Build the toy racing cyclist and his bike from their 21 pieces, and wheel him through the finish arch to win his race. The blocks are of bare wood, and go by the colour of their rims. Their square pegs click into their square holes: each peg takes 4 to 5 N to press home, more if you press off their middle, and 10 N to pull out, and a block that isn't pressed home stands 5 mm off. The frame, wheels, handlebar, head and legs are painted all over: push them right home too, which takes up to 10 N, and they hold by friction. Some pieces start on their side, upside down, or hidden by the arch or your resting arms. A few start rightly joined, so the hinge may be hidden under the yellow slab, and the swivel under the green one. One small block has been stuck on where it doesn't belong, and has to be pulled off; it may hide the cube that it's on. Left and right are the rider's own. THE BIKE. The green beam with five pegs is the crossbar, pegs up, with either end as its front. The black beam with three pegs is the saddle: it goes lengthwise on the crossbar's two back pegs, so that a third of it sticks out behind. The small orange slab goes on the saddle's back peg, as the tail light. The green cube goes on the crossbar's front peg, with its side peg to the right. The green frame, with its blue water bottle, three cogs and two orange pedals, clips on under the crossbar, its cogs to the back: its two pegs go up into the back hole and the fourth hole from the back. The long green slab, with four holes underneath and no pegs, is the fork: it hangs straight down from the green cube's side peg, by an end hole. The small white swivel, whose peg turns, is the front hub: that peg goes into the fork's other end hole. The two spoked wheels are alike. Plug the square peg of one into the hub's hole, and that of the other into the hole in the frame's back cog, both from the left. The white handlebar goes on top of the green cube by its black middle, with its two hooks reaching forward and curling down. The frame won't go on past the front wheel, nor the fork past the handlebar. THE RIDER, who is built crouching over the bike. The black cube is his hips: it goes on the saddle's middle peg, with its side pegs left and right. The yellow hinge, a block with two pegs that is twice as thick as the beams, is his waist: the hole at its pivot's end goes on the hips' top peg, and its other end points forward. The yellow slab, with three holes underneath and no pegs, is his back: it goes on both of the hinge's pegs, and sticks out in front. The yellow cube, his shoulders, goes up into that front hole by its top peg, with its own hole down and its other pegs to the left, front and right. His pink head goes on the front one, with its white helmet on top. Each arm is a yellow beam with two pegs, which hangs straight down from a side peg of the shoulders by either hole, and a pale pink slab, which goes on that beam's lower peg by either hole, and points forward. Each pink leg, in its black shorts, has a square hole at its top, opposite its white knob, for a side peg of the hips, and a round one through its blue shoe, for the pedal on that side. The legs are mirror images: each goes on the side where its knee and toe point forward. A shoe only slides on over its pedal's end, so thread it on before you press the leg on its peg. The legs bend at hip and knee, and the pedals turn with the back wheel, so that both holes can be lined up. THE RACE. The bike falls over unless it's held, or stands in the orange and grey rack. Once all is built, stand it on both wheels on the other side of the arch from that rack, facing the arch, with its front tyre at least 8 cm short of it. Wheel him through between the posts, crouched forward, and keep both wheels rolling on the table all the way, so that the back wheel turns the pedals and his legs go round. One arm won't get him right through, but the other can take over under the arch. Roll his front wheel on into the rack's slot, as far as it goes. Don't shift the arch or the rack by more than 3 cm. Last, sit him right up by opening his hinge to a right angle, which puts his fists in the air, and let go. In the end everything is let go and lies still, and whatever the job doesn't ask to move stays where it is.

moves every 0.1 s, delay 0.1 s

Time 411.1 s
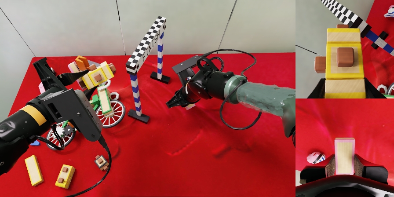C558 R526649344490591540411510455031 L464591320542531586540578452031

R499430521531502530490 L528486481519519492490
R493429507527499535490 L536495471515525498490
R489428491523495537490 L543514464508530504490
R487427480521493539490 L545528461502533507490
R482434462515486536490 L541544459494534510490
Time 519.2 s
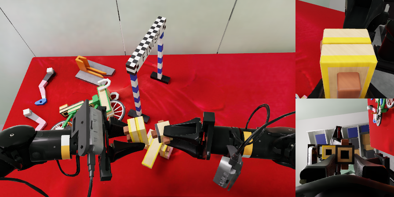C558 R505604290402512515510599487031 L493605289592535516522487403031

R501498504
R501498504
R501498504
R501498503
R500498503
R501498503
R501498503
R501498504
R501498503
R501498503
R500498503
R500498503
R501498503
R501498504
R501498504
R501498503
R501498503
R501498503
R500498503
R500498503
R498498502500502501490
R495499501
R494499500
R494500499
R496501499
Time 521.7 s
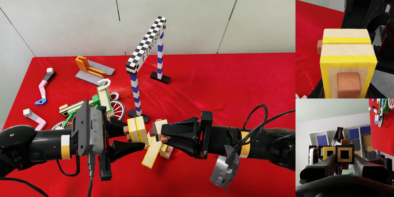C558 R503603290402511517509599487031 L493605289592535516522487403031

R497501500
R498502500
R498502500
R498502500
R499502500
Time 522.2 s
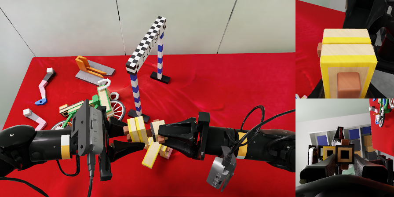C558 R502603290402511517509599487031 L492605289592535516522487403031

hold
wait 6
R499500497500499500490 L501500500
R497499495500498500490 L501499501
R496499494 L501498501501500500490
R496499494499497500490 L501498501502500500490
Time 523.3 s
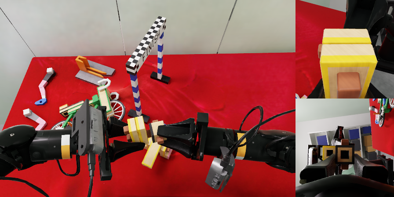C558 R502603290402511517509599487031 L493605289592535516522487403031

R493497490501495501490 L502496500501500499490
R491495486504494501490 L503495500498500498490
R488495482502492501490 L504493500500501498490
R486496477500490502490 L505491499503502498490
R487494475502489502490 L506490499501501497490
